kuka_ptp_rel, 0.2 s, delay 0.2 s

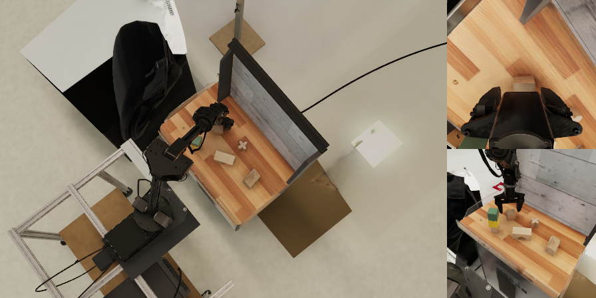R joints 17 19 23 0 47 -33, 304 95 46, 1 0 -100, 76 -65 0, 55. Camera 78 -206 1432, 14 17 -98, 77 -64 0

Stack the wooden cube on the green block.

PTP_REL {A1 0.00, A2 0.87, A3 -0.37, A4 0.00, A5 -0.44, A6 -0.02}
GRIP(56.0)
